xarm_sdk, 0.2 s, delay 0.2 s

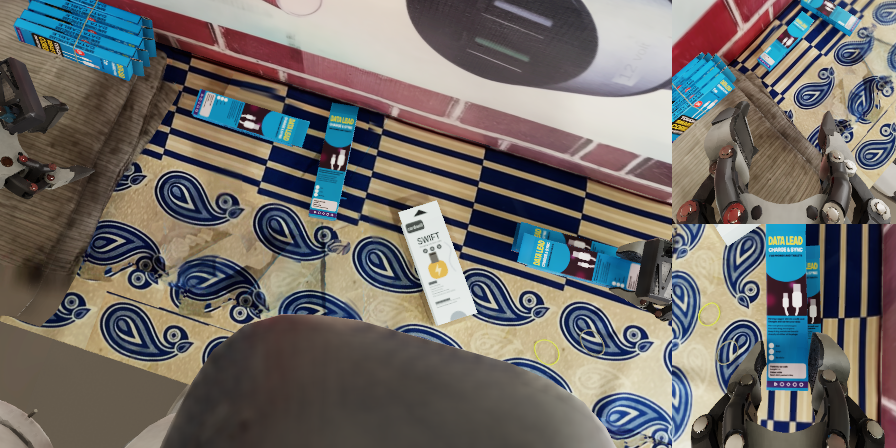R 381 -301 70, -4 71 -70, 100 4 -1, 42. L 309 389 193, 51 -55 -66, -73 -68 0, 64. Camera 183 25 1013, 16 5 -99, 30 -95 0
right.set_servo_cartesian([381.4, -301.0, 70.5, -179.5, -45.5, 92.2])
right.set_gripper_position(299)
left.set_servo_cartesian([309.2, 389.3, 192.8, -179.8, -48.4, -47.1])
left.set_gripper_position(453)

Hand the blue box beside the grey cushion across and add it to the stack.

right.set_servo_cartesian([405.3, -301.3, 52.1, -179.9, -45.4, 92.7])
right.set_gripper_position(247)
left.set_servo_cartesian([309.2, 389.3, 192.9, -179.7, -48.3, -47.2])
left.set_gripper_position(464)
